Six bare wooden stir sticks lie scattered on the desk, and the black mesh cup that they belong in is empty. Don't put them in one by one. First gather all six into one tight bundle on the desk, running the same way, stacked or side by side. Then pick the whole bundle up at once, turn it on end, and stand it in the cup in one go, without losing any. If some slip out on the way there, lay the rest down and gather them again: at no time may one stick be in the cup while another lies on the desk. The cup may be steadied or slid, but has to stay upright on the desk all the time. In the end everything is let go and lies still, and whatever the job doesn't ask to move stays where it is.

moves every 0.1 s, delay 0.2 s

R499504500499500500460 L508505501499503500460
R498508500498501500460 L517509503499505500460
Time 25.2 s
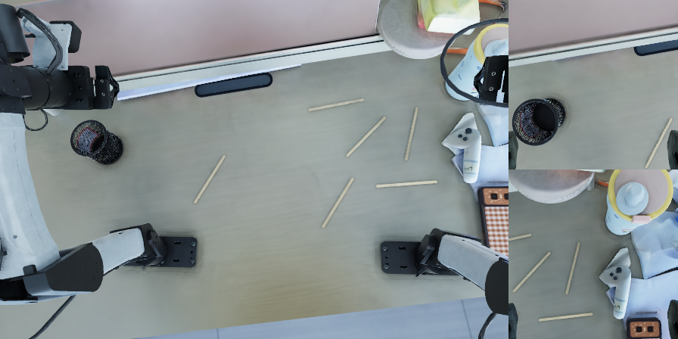C575 R587639315502588547600500496098 L411642322501589546600501495098

R497514500497501500460 L527514505499508500460
R496516501497502500473 L533516506499509500474
R497514501498503500485 L532515505499508500486
R497515500498504500500 L533515505500508500500
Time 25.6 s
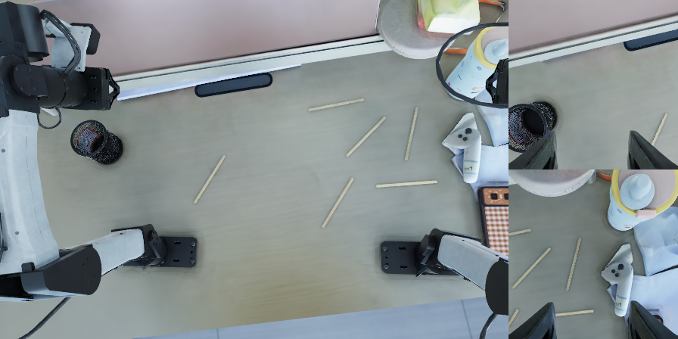C575 R586642315501590544600500497043 L417646323506590543599500487042

R497516500497504500500 L533516506500508501500
R496518499497505500500 L535517505499509501500
R497512500499504500500 L524512504499505500500
R497514500498505500500 L524514506499505500500
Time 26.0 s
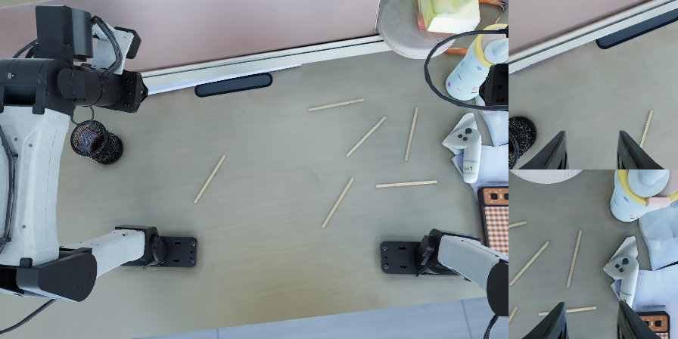C575 R584649315502592539600500495034 L430652324511591540596500473034

R497516500498505500500 L529517507499506501500
R496521500497505500500 L536520507498509501500
R497515500498504500500 L525516505498506501500
R497515500498504500500 L524516506498506501500
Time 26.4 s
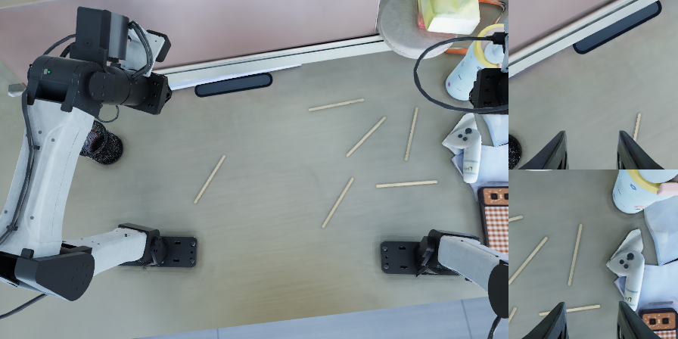C575 R583655315502594535600500493034 L440657326515591538593500464034

R496518501497505500500 L529516507499507501500
R495523500496505500500 L536520508498509501500
R497518501497505500500 L526517505498506501500
R497519501496505500500 L525517505498506501500
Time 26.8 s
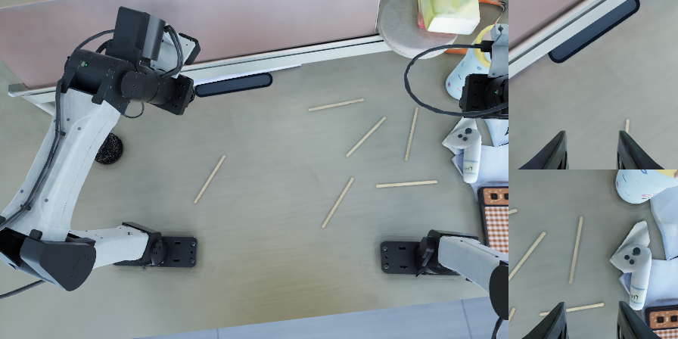C575 R582661315503595531600500491034 L450663328518592534589500454034

R497521502496505500500 L529516506499508501500
R495526502495505500500 L536520508499510501500
R497520501496504500500 L527516506499507501500
R497520501496504500500 L528514506499508501500
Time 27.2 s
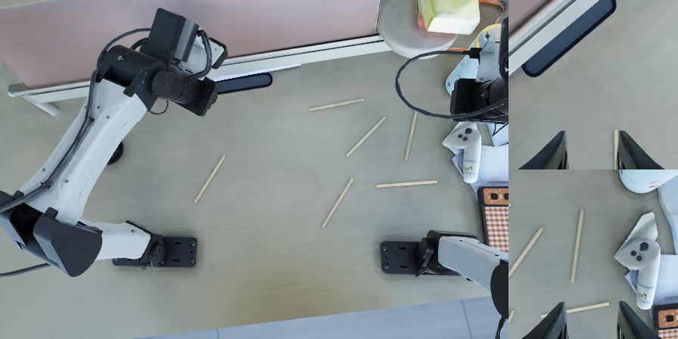C575 R580667315503596527599500488034 L460669329520593530584500445034

R497521502496505500500 L532513507500509500500
R495526501494505500500 L539516510500512500500
R496521500495504500500 L530508510501509500500
R496520501496504500500 L532504512502510499500
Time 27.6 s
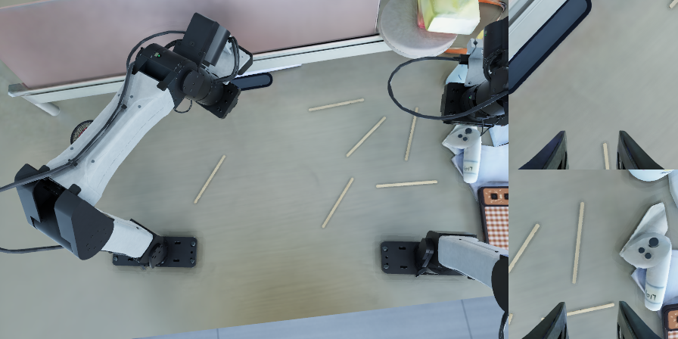C575 R579674315503598521599500485034 L469677329520595524578499438034

R496521502496505500500 L537503513503511498500
R495526501495505501500 L544508513503513498500
R497521500496504500500 L534506510502510499500
R496520499496504501500 L534506510501510498500
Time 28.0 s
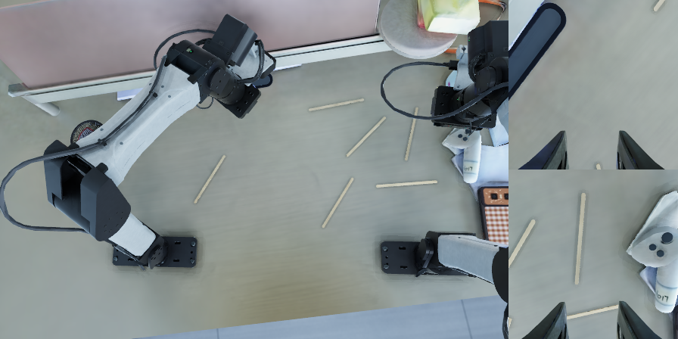C575 R577680315503599516598500482034 L479683331520596521572500430034

R495521501496504501500 L539505512502511498500
R494526501494504501500 L545509512501513498500
R495522500495504501500 L537507509501511498500
R494521499496504501500 L536507509501511498500
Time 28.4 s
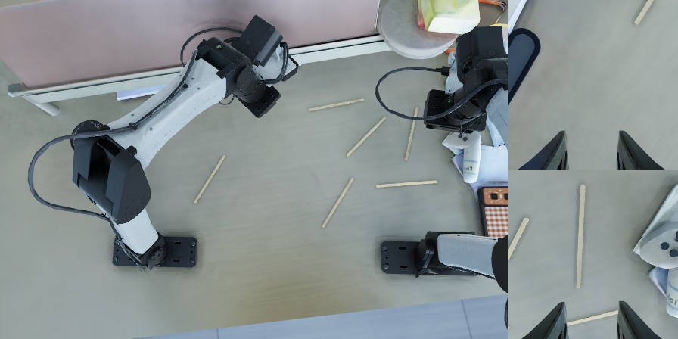C575 R577687315503599511598500480034 L488689333520596517564500423034

R494521500496504501500 L539507510501512497500
R493524500495504502500 L545510510501514498500
R494520499496504502500 L535509506500511498500
R494517499497503502500 L533509505499511499500
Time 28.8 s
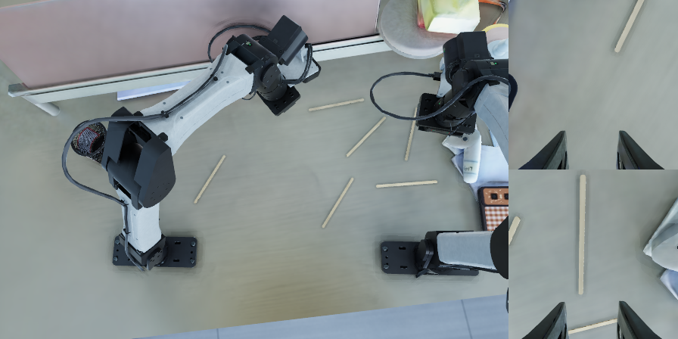C575 R575693316503600506597499477034 L499694336521597515555500417034

R494515500497503502500 L532506506500510499500
R494515500497503502500 L535506507501511498500
R493514499497503502500 L530507504500510499500
R493511499498502502500 L525505503500508498500
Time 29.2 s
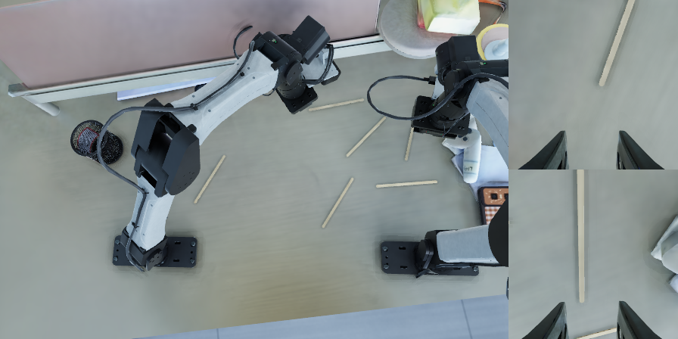C575 R575698316503600502597498475034 L508699338521597512547500412034

R494510499498502502500 L521503504500507498500
R494509499498502502500 L518501503500506498500
R494509499498502502500 L518500503500505498500
R494508500 L517500501500505498500
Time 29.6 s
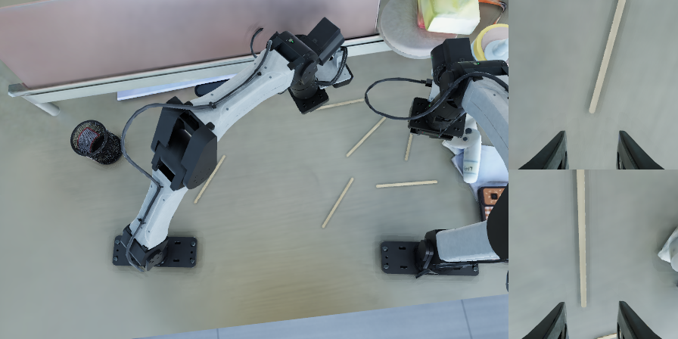C575 R574701315502600500596498474034 L514702338520597509541500409034

R495508500 L516500501500505498500
R495508499 L515501501500505498500
R495508499 L515501501500504498500
R495507499 L513500501500503498500
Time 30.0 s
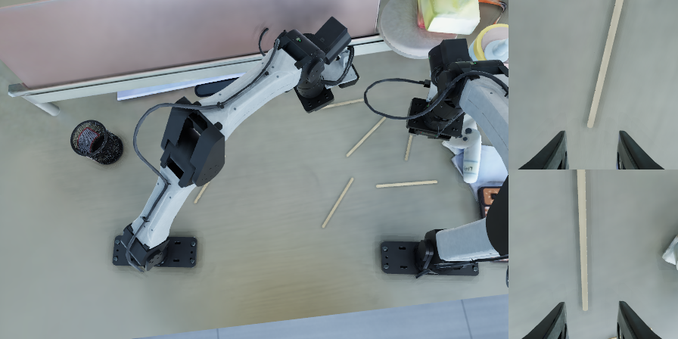C575 R574703316502600499596498473034 L517704339520598508537500407034

R495506499 L510499500500503497500
R495505499 L508497500500502497500
R495504499 L507497499499502498500
R495504499 L507497499
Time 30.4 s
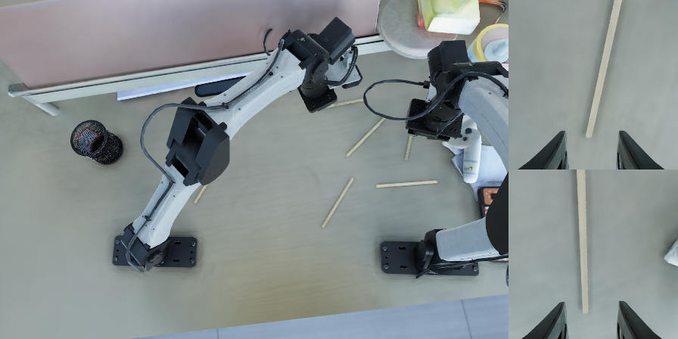C575 R574703315502600499596498473034 L519704339520598508536500407034

R495504499 L508497500500502497500
R496503499 L506498500
R498502500 L505499499
L504499500
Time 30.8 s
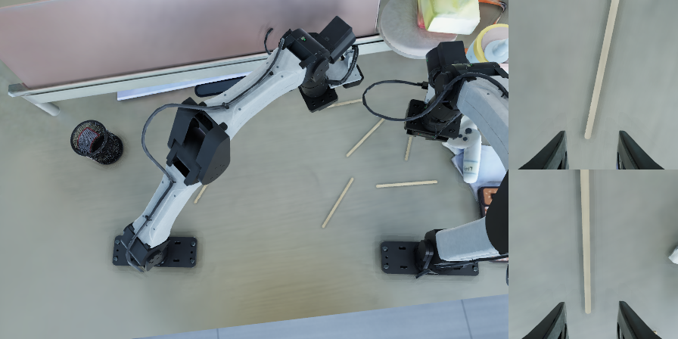C575 R573704315501600499596498472034 L519704339521597507535499406034

L503499501
L502499502
hold
hold
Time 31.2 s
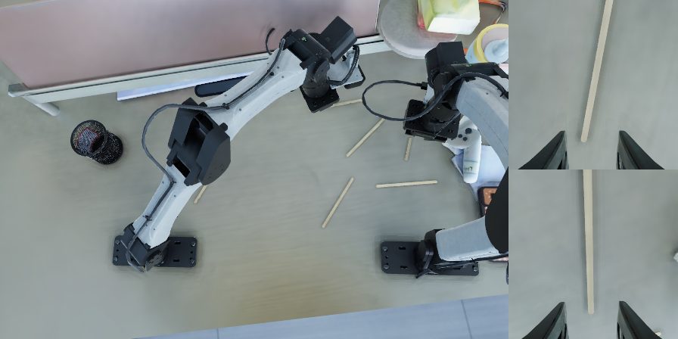C575 R573704315501600499596499472034 L521704339523597507534499406034

hold
hold
R500507499 L498507500
R499513497499500500500 L498514500
R499519495 L494522496
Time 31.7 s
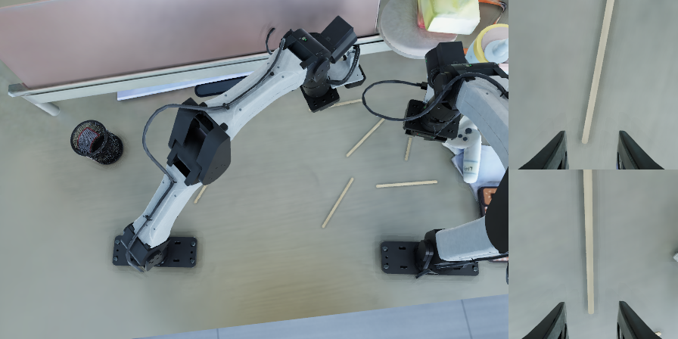C575 R573704316501600499596499472034 L521703339524597508534499406034

R499519496 L490526493497500504500
R499517496 L491522493497500503500
R499513497 L493517495
R499508498 L492515494498500503500
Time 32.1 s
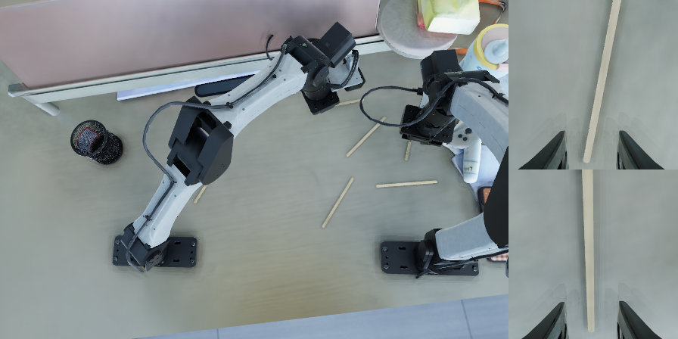C575 R573711315501600498596499472034 L522709340525597509534500406034

R499507499 L492514494498500503500
R500507500 L492514495498500503500
R500508499 L492515494498500503500
R500508499 L492516494498500503500
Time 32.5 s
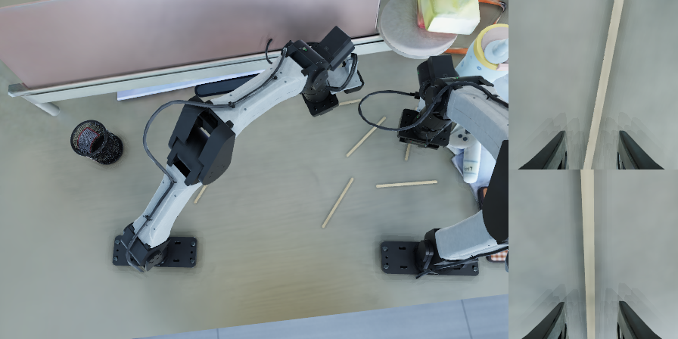C575 R572714314501600498596499472034 L522712340525596509534500406034

R500508499 L491517494498500503500
R500507499 L491514494498500503500
R500507499 L491511494497500503500
R500507498 L492509495498500503500
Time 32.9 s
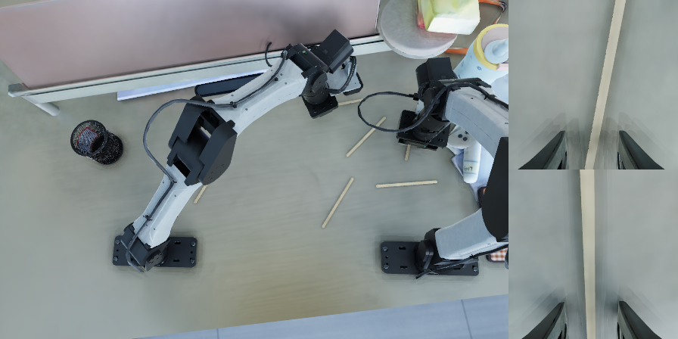C575 R572715314501600498596499472034 L522714340525596509533500406034

R500507498 L493508495498500503500
R500507498 L492508495498500503500
R500507498 L493508495498500503500
R500507498 L493507495498500503500
R500507498 L493506496498499502500
R500507498 L494506496
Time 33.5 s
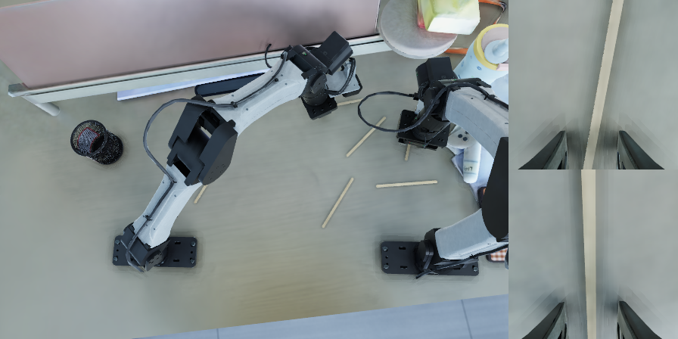C575 R572715314500600499596499472034 L521715340525597509533500406034

R500507498 L494506496498500502500
R500507498 L494506496498500503500
R500507497 L495506496498500502500
R500507497 L496506497
R500507497 L496506497
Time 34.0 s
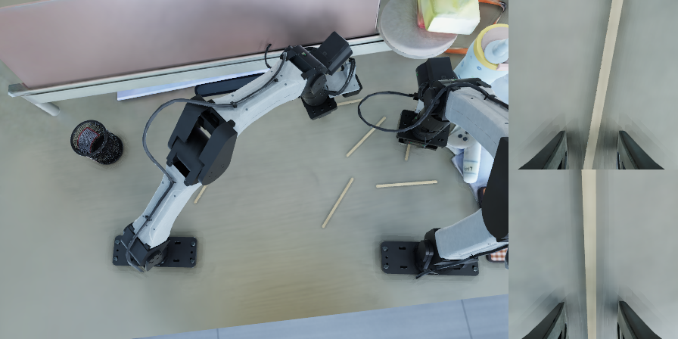C575 R572715314500600499596499472034 L521715340525596509533500406034

R500507497 L497505497
R500507497 L497505497
R500507497 L497505497
R500507497 L497505497
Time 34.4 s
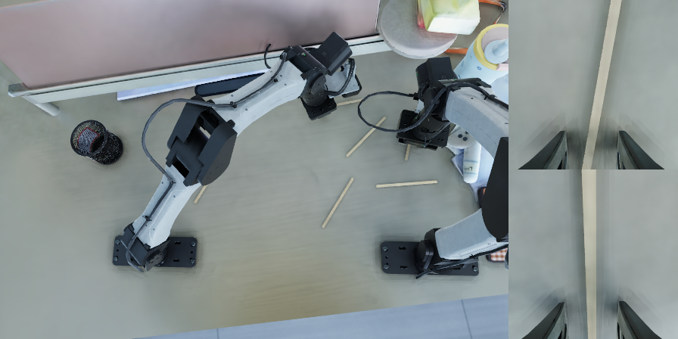C575 R572715315500600499596499472034 L521715339525596509533500405034

R500507497 L498505498
R500507497 L498505498
R500507497 L498505498
R500507497 L498505498
R500507497 L498505498
R500507497 L498505498
R500507497 L498505498
R500507497499500500466 L498505498499499502467
R500507497498500500466 L498505498499500501467
R501505494497500500488 L499505498499500501490
R501505493497500500500 L499505499
R501505494497500500500 L499505499
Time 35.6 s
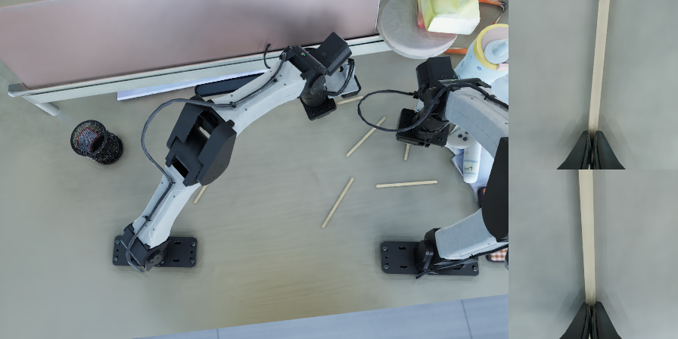C575 R572715316500600500596500472004 L521715339524597509533500405005

R501505494497500500500 L499505499
R501500494497500500497 L499496500
R501496494497500500497 L499486500
R501489495 L496472497499498501496
R501482496 L497458499502497498497
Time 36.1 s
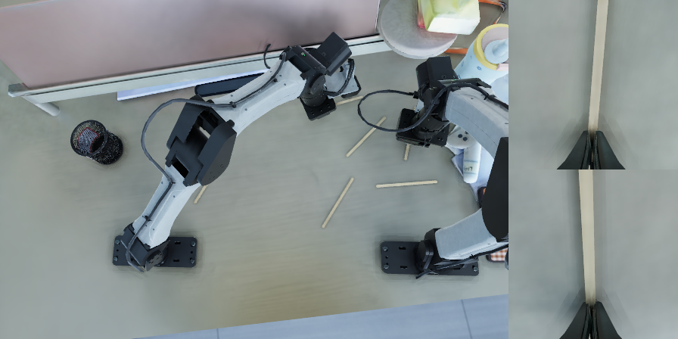C575 R572715316500600500596500472004 L520715338523597507532499405005

R500479499 L499452502505496496497
R499474504502501500497 L492451496506493495497
R497468509505502500497 L487449491508490493497
R496462512507503500497 L482447486509488493497
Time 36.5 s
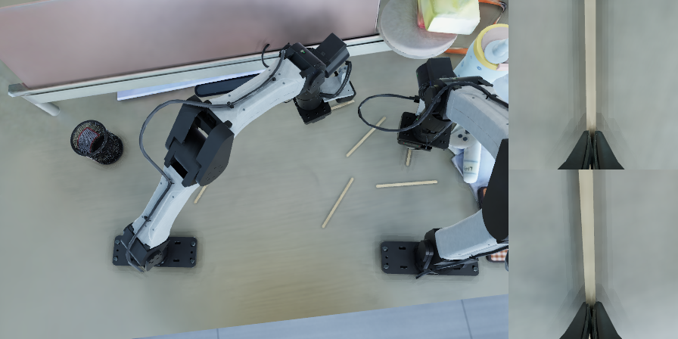C575 R572714311500600493596498472004 L515713333517599500534494406004

R497467514507503500497 L493449496511490492497
R494475511507505500496 L493452495511490491497
R491482507506507500497 L490457491510489491497
R488483504505509500497 L483457485509488493497
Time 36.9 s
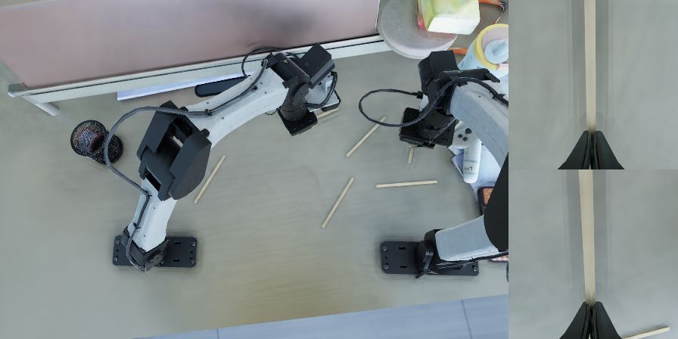C575 R571707311500600494595498470004 L506708326515599501542495409004

R491485503505509500497 L493457494510490492497
R491487502505510500497 L493459495511490491497
R490489501504510500497 L489463491510489492497
R489491498504511500497 L482465485509487493497
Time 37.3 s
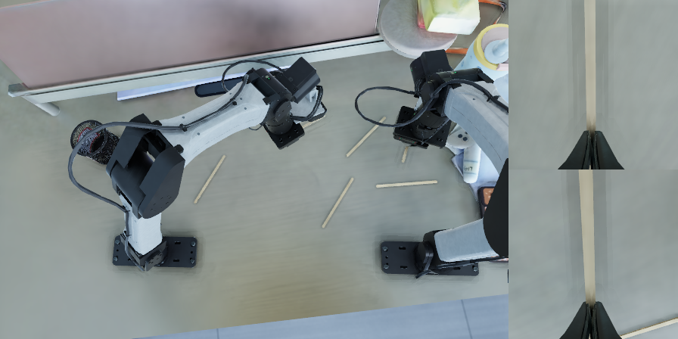C575 R568706311501600495593498464004 L498704317514599503549496413004

R492493498503509500497 L492465494510490492497
R492493496502510500496 L492468495511489491497
R491494496503511500496 L489473491510488492497
R489495495503511500496 L482475485509487493497
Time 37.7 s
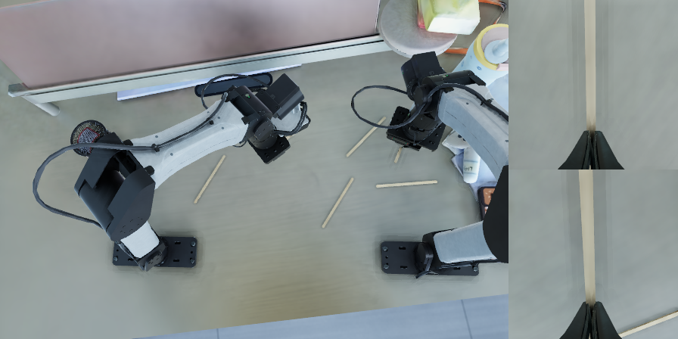C575 R565705310501600496590498456004 L489702309513599505557497418004

R492494497503509500496 L492473494510490492497
R492494499503510500496 L492476495510489491497
R491495498503511500496 L489481492510488492497
R489496497503512500496 L483484486509487493497
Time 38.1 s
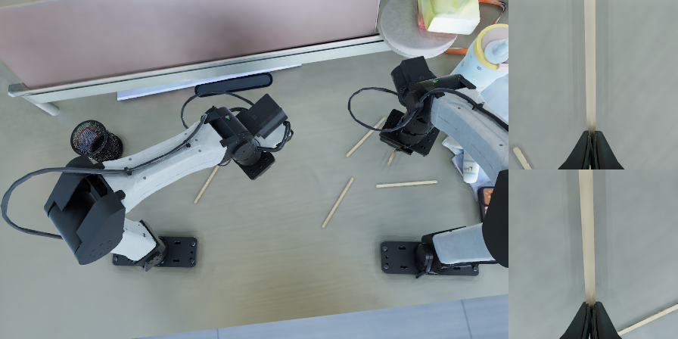C575 R561706308501600495586497448004 L481702301512599508564498423004

R492495498504509500496 L493481495510490492497
R492494498504510500496 L493484496510489491497
R491494498504510500496 L490488494509488492497
R489495497503511500496 L484492487509487493497
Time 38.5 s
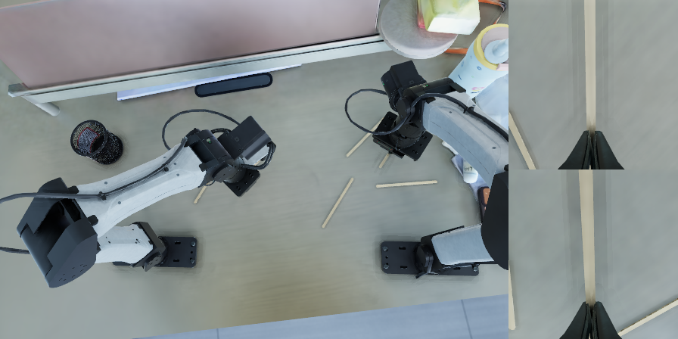C575 R558707307501600495581496441004 L472704293511599510571500429004

R492495499503509500496 L493488496509490492497
R491496503503509500496 L493489496509489492497
R488498506503508500496 L491491494509488492497
R486499507503508500496 L486494489509487492497
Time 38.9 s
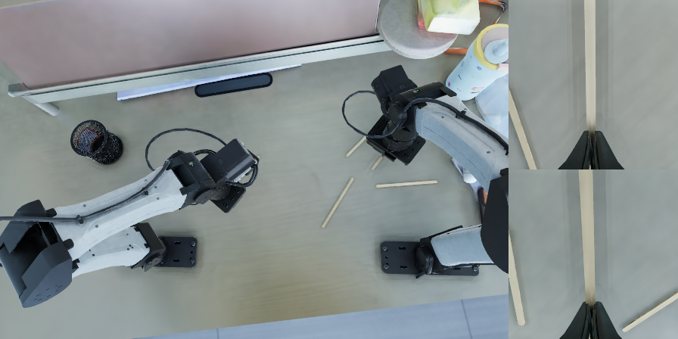C575 R554707306501600496575496434004 L463707285509599512577501436004

R489500507502506500496 L494491496509489492497
R490499511502505500496 L493491505508491493497
R490498515503503500496 L491492510507492493497
R489496517504502501496 L490493511507493493497
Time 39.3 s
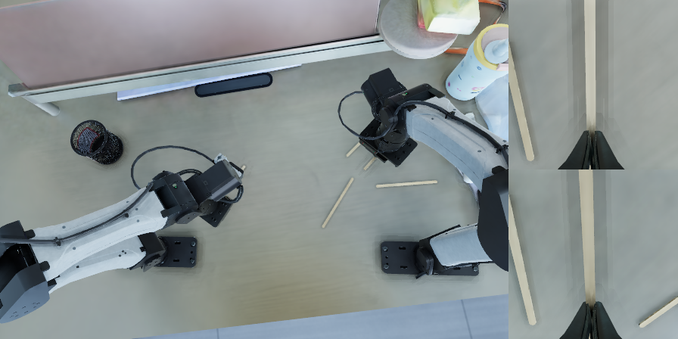C575 R551709305502600496572496430004 L456710279509598515582502442004

R490494518504501501496 L492491512507495494497
R492493516504501501496 L499489512507498494497
R492493515504501501496 L502488514507499494497
R492494514504501501496 L503488515507500494497
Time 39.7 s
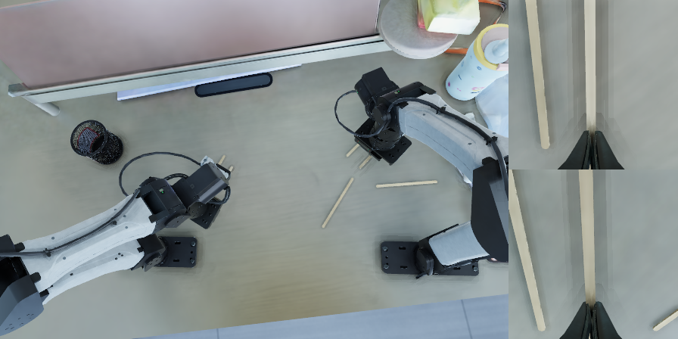C575 R549710307502600495570495429004 L450712279508598516585501448004

R492493515504500501496 L502488516507500494497
R493494515504500501496 L503488516507501494497
R493493515504500501496 L504488516507501494497
R492493515504500501496 L505488517507502494497
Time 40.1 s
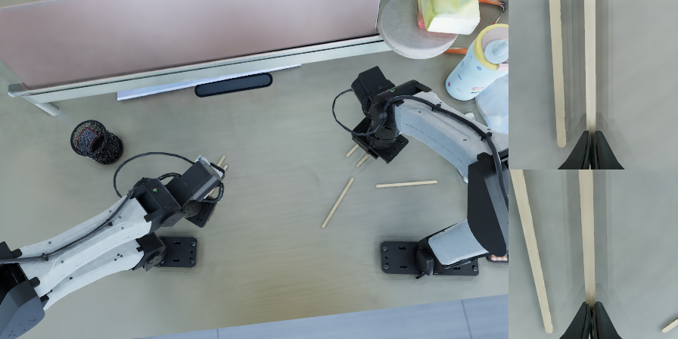C575 R548711308502600495570495429004 L447713280507598517586502449004

R493493515504500501496 L507487517507502493497
R494493513504500501496 L510486516507502493497
R495492512504500501496 L511486514507501493497
R495492512504500501496 L512486514507501493497
